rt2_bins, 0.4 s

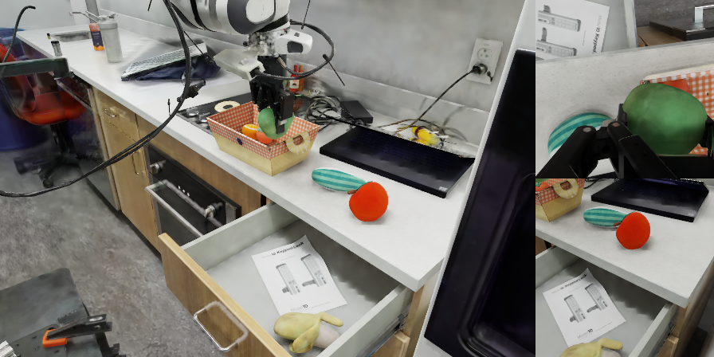R 678 212 347, 7 2 -100, 5 100 2, 59. Camera 179 -447 695, 51 69 -51, 81 -59 0

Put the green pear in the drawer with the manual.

0 65 66 111 123 136 129 203
